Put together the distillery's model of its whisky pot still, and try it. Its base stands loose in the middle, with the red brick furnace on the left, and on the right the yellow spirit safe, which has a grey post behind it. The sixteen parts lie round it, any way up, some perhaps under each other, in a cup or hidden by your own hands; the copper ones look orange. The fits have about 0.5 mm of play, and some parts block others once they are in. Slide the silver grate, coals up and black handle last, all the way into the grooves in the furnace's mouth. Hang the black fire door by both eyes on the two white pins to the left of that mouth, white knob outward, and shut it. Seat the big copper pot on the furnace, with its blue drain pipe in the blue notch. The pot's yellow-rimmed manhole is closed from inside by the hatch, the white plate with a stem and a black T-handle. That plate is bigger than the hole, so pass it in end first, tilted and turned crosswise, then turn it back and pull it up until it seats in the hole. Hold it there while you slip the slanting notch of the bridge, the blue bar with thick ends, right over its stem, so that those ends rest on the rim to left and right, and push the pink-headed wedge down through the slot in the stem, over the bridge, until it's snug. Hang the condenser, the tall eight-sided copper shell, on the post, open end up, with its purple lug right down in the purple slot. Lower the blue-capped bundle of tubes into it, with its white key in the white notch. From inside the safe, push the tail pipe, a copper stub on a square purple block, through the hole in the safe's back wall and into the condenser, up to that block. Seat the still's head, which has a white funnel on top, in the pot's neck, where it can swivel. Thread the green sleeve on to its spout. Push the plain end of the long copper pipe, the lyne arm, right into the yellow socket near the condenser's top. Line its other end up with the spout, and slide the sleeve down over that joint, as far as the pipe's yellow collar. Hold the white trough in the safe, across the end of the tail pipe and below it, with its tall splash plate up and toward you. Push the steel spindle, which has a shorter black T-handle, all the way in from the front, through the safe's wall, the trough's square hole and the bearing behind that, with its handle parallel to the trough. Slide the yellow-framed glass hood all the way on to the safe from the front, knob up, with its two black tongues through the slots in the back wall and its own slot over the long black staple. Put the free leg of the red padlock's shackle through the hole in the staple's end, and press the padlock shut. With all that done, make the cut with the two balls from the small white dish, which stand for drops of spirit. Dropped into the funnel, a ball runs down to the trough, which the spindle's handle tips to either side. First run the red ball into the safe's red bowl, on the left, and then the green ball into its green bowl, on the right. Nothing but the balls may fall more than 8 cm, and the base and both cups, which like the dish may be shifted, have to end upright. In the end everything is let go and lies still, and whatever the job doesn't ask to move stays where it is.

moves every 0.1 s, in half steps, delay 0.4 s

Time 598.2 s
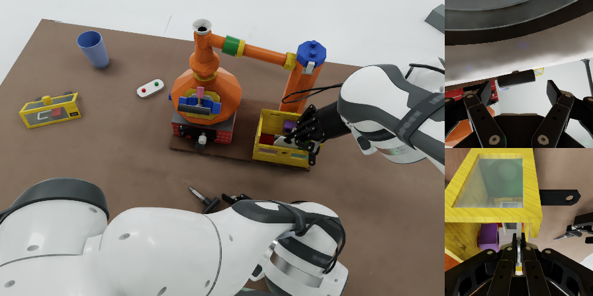C563 R542663338445582511483502402006e588561222 L494688303425535556436480426081e455589255

L499502506
hold
hold
L504500497
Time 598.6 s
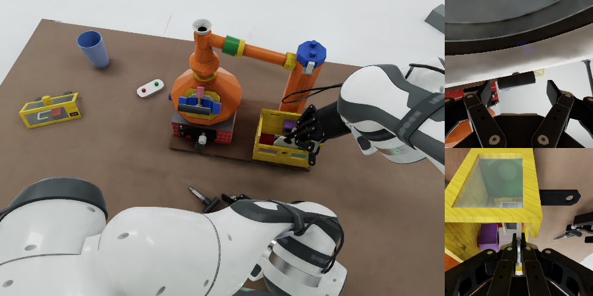C563 R542663338445582511483502402006e588561222 L494689303425536556435480427081e455589255

L502502498
L502502498
L500502500500500500460
L500500500500500500460
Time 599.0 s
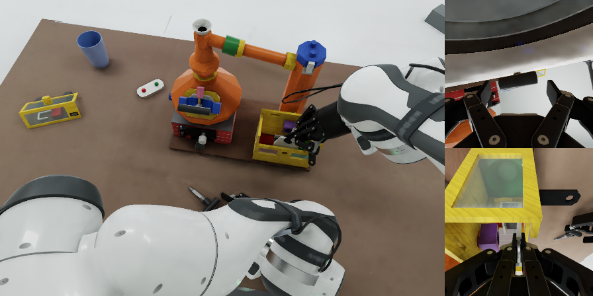C563 R542663338445582511482501402006e588561222 L494689304426536557434481427081e454588255

L500500500500500500460
L500500500500500500460
L500500500500500500460
L500500500500500500460
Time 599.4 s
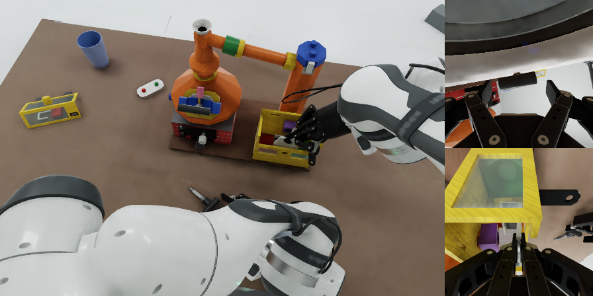C563 R542663338445582511482501402006e588561222 L494689303427536557434481427079e454588255

L500500500500500500460
hold
hold
hold
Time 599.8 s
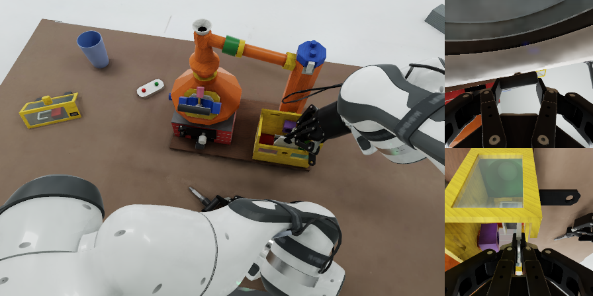C563 R542663338445582511482501402006e588561222 L494689303427536557434481427054e454588255

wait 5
R500500502 L500486500
R501500504 L500472500500502500490
R501500504 L506448501502512498490
R501500506 L512428500502520498490
R501500506 L530422497503534495490
R501500506 L548426493503544495490
R501500504 L567444488503550495490
R501500504 L578462482505550495490
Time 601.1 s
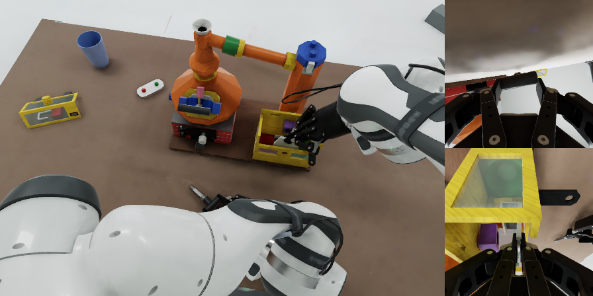C563 R542663338445583511482501402006e588561222 L495687304428536559432483428054e453586255

R503500504 L564478482504540499490
R503502504 L568486482504538499490
R503502504 L576488482506540501490
R503502504 L567486486504534501490
